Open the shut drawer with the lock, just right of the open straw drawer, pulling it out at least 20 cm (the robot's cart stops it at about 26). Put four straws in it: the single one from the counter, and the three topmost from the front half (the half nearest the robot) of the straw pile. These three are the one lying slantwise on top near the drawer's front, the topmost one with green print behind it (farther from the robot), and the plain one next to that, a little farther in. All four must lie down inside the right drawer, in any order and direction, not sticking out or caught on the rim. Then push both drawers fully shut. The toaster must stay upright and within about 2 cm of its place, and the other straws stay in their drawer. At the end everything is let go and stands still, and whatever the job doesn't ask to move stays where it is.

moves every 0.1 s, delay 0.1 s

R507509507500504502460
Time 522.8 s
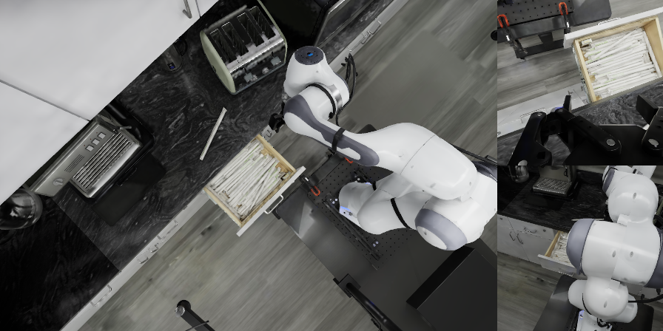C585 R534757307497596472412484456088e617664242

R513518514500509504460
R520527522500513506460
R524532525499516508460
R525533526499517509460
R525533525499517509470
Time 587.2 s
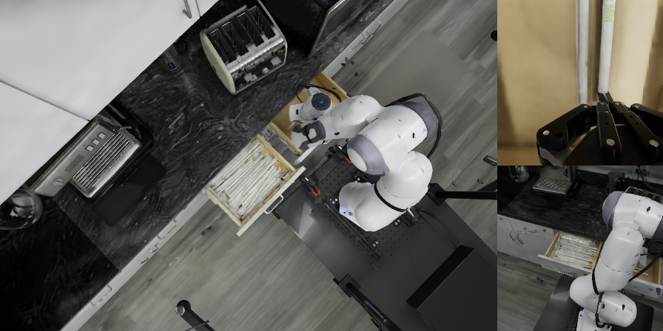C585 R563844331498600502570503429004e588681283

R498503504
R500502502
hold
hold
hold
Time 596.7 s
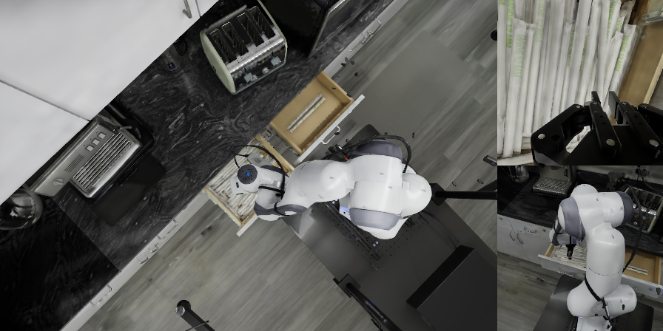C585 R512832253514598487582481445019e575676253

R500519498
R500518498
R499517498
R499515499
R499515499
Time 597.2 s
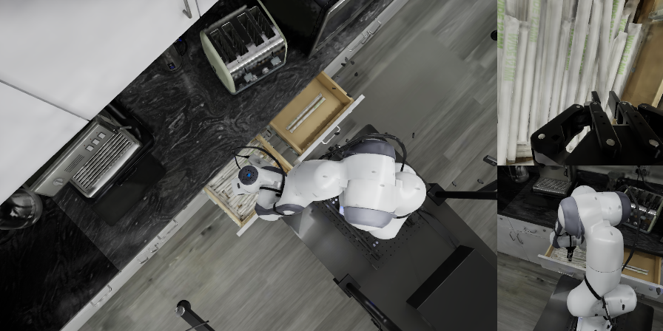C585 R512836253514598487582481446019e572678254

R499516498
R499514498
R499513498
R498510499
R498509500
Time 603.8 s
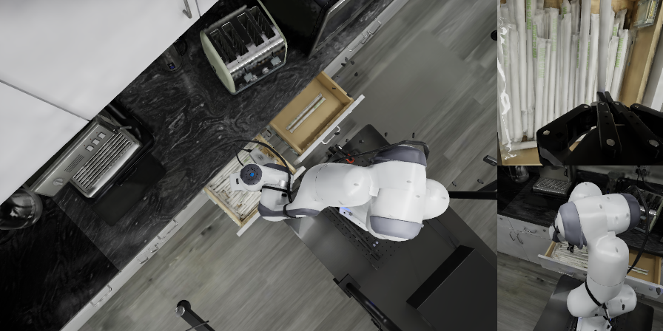C585 R509820259507600493576490436004e586671249

R529497537
R531495539500500502497
R532492539501500503497
R532490538501499504497
R533489537501499504497
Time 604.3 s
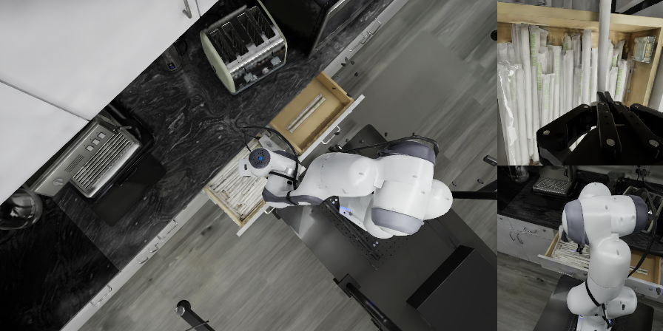C585 R518821272509599493574489434004e589670252

R533489538501499504497
R533490538501499504497
R533490538502499504497
R533491538502499504497
R533491538502499504497
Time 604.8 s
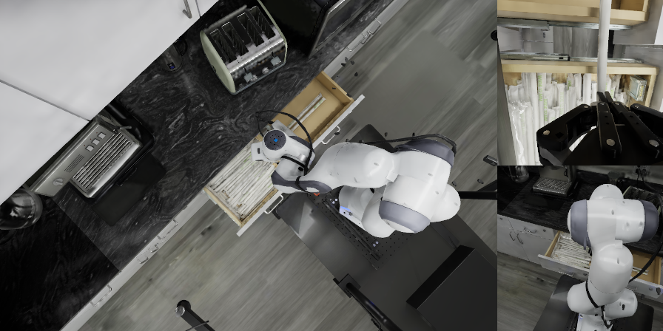C585 R530819286508599493573489432004e595668253

R532491539502499504497
R532491539502499504497
R532491539502499504497
R532492539502499504497
R532492538502499504497
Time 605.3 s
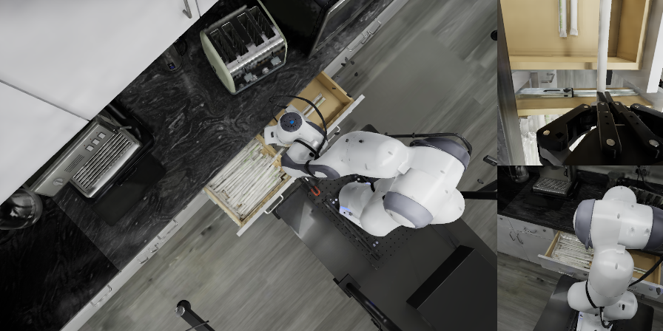C585 R542818301507599493571490431004e600667255

R531492538502499504497
R531493538502499503497
R530495538502498503497
R530498539503498503497
R528500540503499503497
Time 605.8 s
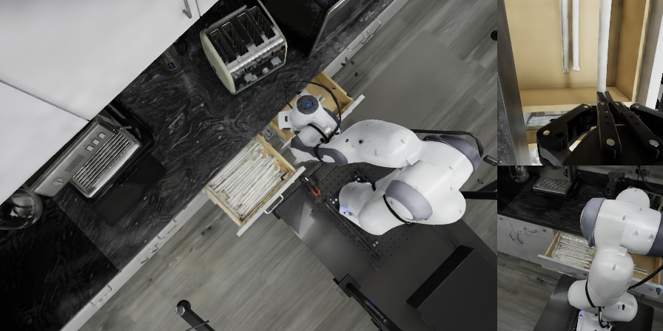C585 R555817315507600494570491429004e603667257

R527507540503499503497
R526514540502499503497
R525520539502499503497
R521530535
R517538532
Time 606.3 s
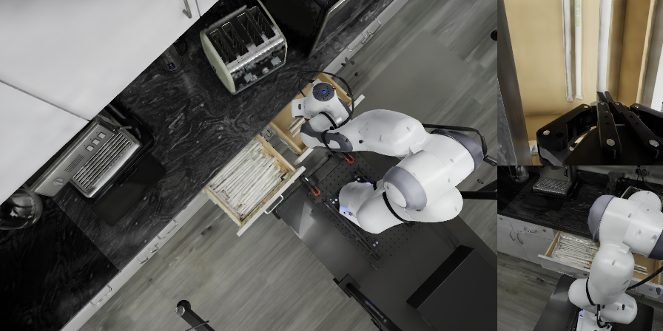C585 R566820327505600496569494428004e603668262

R512537525
R507540520
R503539516
R500536513
R498531510
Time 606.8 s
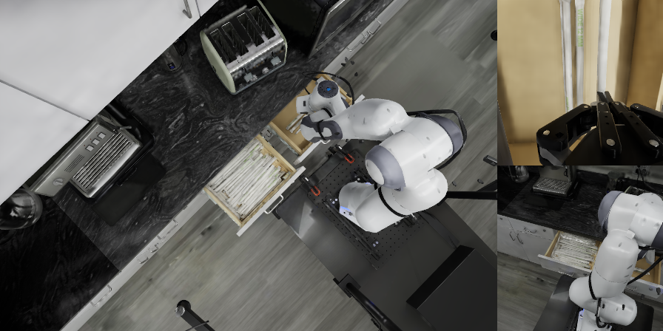C585 R572832333505600495569493428004e596673273

R497522509
R497517509
R497514508
R497512508
R497512507
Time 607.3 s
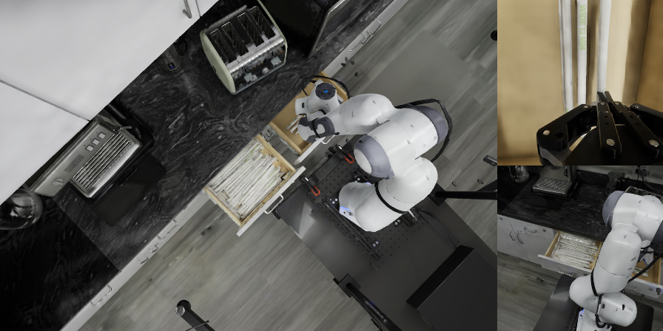C585 R572840333505600495570493429004e591678280

R497512507
R497512506
R497512506
R497510506
R498506507
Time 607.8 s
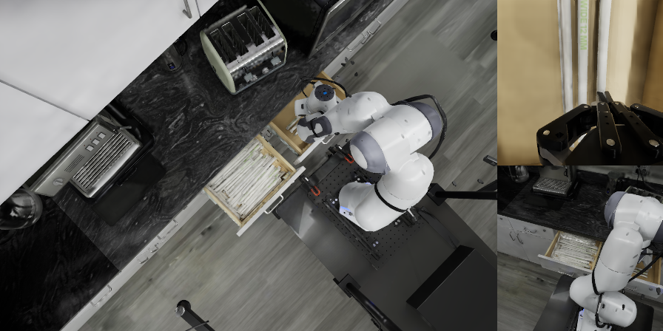C585 R572844333505600495570493429004e590680283

R498503507
R498501507
R497501507
R497501507
R498501505
